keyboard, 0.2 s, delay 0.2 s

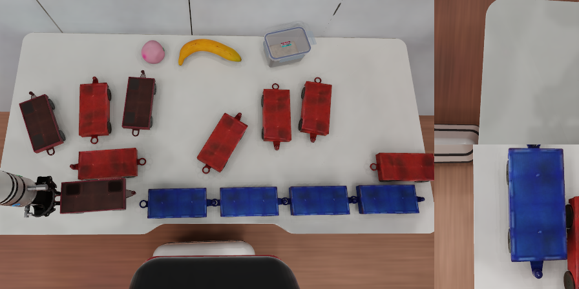R 588 744 66, 0 100 9, 0 -9 100, 35. L -358 758 65, 0 100 0, -6 0 100, 18. Camera 858, 3 97 26, 100 -3 0

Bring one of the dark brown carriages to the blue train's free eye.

L> d7 f23 x18
